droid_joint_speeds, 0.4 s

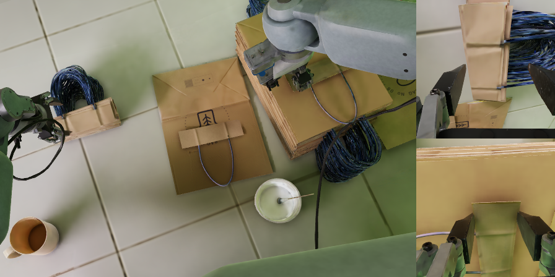R joints 10 58 -76 78 -4 -36 -66, 485 -208 184, 2 -21 -98, 96 27 -4, 44. L joints 46 -55 -12 -72 -144 -7 -65, 501 320 120, 24 -22 -94, 96 17 21, 66. Camera 109 51 1201, 26 -4 -96, -16 -99 0

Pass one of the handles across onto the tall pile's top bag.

[0.00, 0.00, 0.00, 0.00, 0.00, 0.00, 0.00, 0.65, 0.00, 0.00, 0.00, 0.00, 0.00, 0.00, 0.00, 0.34]
